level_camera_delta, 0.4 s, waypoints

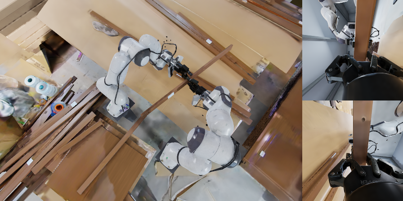R 299 1020 423, -59 29 75, -17 -96 23, 50. L 324 1014 450, 59 -28 -76, 18 96 -22, 68. Camera 1602, 0 97 25, 100 0 0

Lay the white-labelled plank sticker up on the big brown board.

R501497479491498492460 L477510524500500502514
